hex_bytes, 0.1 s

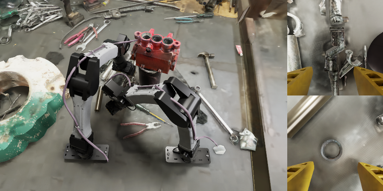R -132 811 426, -29 90 33, 74 -1 67, 65. L -97 790 625, 14 97 20, 92 -6 -39, 61. Camera 854, 0 86 51, 100 0 0

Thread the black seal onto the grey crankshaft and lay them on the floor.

7FB8047FF8008008005197FF7FC7FD8008008005D3
